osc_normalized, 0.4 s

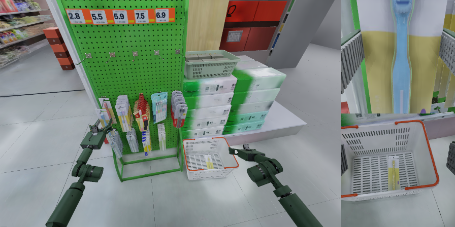R 665 -424 593, 74 -1 -67, -2 -100 0, 85. L 772 430 745, 100 0 0, 0 -100 0, 66. Base. Camera 110 2 1343, 77 1 -63, 1 -100 0

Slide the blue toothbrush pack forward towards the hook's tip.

[0.000, 0.000, 0.000, 0.000, 0.000, 0.000, -1.00, 0.000, 0.000, 0.000, 0.000, 0.000, 0.000, -1.00, 0.000, 0.000, 0.000]
